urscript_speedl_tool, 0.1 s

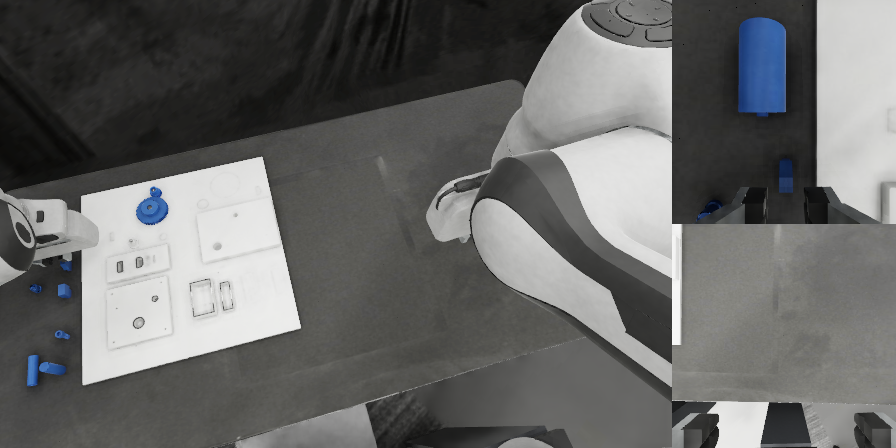R 199 474 228, 2 100 -3, 96 -1 29, 77. L -522 740 285, 0 100 0, 97 0 26, 20. Camera 790, -1 90 43, 100 1 0

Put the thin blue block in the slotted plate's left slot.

speedl(in_tool([0.000, 0.000, 0.000, 0.00, 0.00, 0.00]), a=5) # right
rq_move(1) # right
speedl(in_tool([0.000, 0.001, -0.004, 0.00, 0.00, 0.00]), a=5) # left
rq_move(179) # left
